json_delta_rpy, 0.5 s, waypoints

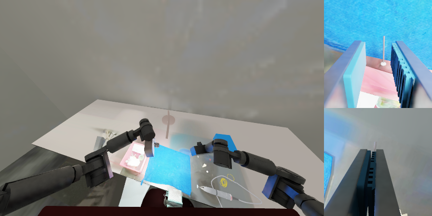R 367 -234 45, 31 4 -95, 13 -99 0, 1. L 368 85 61, 0 -5 -100, -100 -5 0, 22. Base. Camera 56 1 701, 78 2 -62, 1 -100 -2

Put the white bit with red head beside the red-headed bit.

{"right": {"position": {"x": 0.6, "y": -53.2, "z": -19.9}, "rotation": {"roll": 0.4, "pitch": 0.4, "yaw": 0.2}, "grip": 0.00}, "left": {"position": {"x": -0.9, "y": -3.2, "z": -18.6}, "rotation": {"roll": -0.1, "pitch": 0.0, "yaw": -0.3}, "grip": 0.27}, "base": {"forward": 0.0, "left": 0.0, "turn_left": -0.1}}
